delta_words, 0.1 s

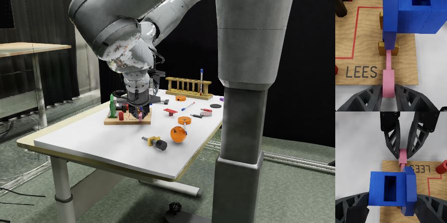R -83 298 1061, 1 87 -49, -100 -1 -2, 48. L -101 356 971, -1 87 50, 100 -1 3, 12. Camera 389, 0 32 95, 100 0 0

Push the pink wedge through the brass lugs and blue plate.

R right 0 tipaway 0 close 45 L left 1 away 10 tipaway 0 close 12
